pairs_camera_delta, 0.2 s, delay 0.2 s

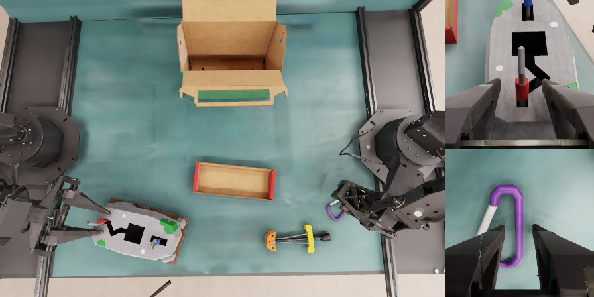R 320 151 650, -2 18 98, 78 61 -10, 22. L -263 155 547, 89 31 34, -26 95 -18, 34. Camera 681, 2 -19 -98

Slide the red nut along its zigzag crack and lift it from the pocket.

R: position x=+0 y=+0 z=+0 rotation rx=-0.1 ry=+0.0 rz=+0.1 grip=+1 | L: position x=+8 y=+5 z=+1 rotation rx=-0.5 ry=-0.1 rz=+0.1 grip=+1
